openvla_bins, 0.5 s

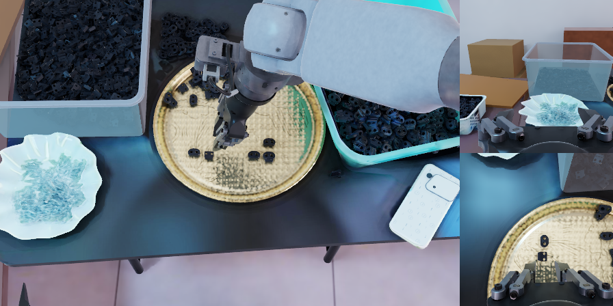R -22 -21 959, -30 42 86, 3 -89 45, 28. L -318 183 766, -12 -76 64, 99 -13 4, 90. Camera 915, 0 -43 -90

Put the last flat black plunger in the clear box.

129 131 131 125 128 127 80 128 128 128 128 128 128 255
